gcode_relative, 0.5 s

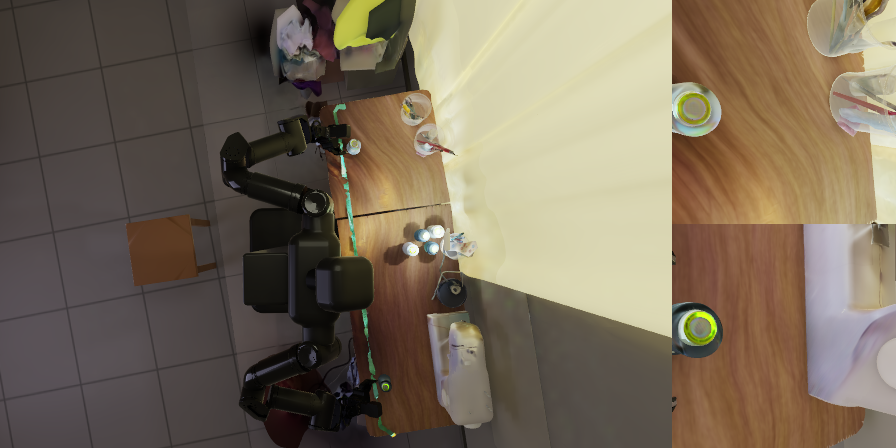R 216 -489 151, 67 6 -74, 8 -100 -1, 79. L 93 504 153, 62 -1 -78, 0 -100 1, 80. Camera 54 132 1994, 0 2 -100, 100 0 0

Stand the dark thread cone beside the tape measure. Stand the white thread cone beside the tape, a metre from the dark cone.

T1 G91 G1 X-3.0 Y-0.2 Z8.8 A-0.1 B-0.2 C0.0 S80.4
T2 G91 G1 X-5.9 Y0.7 Z8.1 A-0.1 B0.1 C0.1 S80.2
